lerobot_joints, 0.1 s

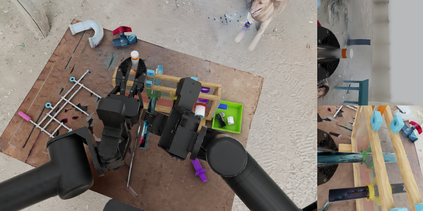R joints -38 -19 62 -100 -108 27 -59, 402 132 104, 33 48 -81, 17 -88 -45, 22. L joints 7 37 -33 -129 23 8 58, 469 199 259, 98 20 -3, 20 -98 -1, 18. Camera 151 5 845, 37 15 -92, 37 -93 0
{"right_j1.pos": -38.4, "right_j2.pos": -18.8, "right_j3.pos": 62.0, "right_j4.pos": -100.2, "right_j5.pos": -108.1, "right_j6.pos": 27.5, "right_j7.pos": -59.4, "right_grip.pos": 21, "left_j1.pos": 6.8, "left_j2.pos": 37.3, "left_j3.pos": -33.1, "left_j4.pos": -129.0, "left_j5.pos": 23.4, "left_j6.pos": 7.6, "left_j7.pos": 57.6, "left_grip.pos": 17}

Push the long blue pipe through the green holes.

{"right_j1.pos": -39.2, "right_j2.pos": -18.5, "right_j3.pos": 61.8, "right_j4.pos": -99.0, "right_j5.pos": -108.3, "right_j6.pos": 27.8, "right_j7.pos": -58.8, "right_grip.pos": 0, "left_j1.pos": 6.8, "left_j2.pos": 37.3, "left_j3.pos": -33.1, "left_j4.pos": -129.0, "left_j5.pos": 23.4, "left_j6.pos": 7.6, "left_j7.pos": 57.6, "left_grip.pos": 0}
